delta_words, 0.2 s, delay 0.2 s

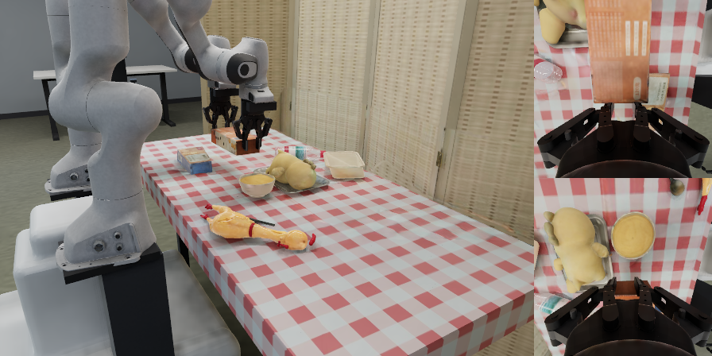R -52 359 1261, -4 100 5, -90 -2 -43, 36. L -176 357 1468, -1 100 -5, -89 -3 -45, 36. Camera 501, 0 35 94, 100 1 0

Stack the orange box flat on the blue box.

R left 87 up 2 away 49 tipaway 1 cw 1 tipright 1 close 1 L left 46 down 1 away 22 tipnear 1 cw 2 tipright 3 open 1
